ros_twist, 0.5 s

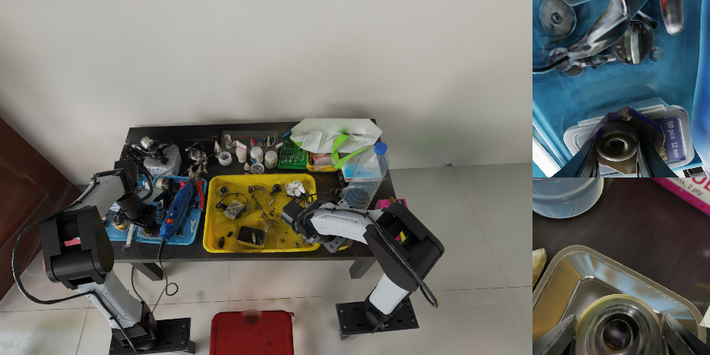R 238 -247 51, 28 -56 -78, -86 -51 5, 53. L 320 347 52, -3 0 -100, -43 -90 1, 26. Camera -113 -20 925, 55 -2 -84, -8 -100 -3

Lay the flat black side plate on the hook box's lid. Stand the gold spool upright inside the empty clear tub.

right_twist: {linear: {x: 0.000, y: 0.000, z: 0.000}, angular: {x: -0.01, y: 0.00, z: 0.00}}
right_gripper: {position: 0.048}
left_twist: {linear: {x: 0.000, y: 0.000, z: 0.000}, angular: {x: 0.00, y: 0.00, z: 0.00}}
left_gripper: {position: 0.021}
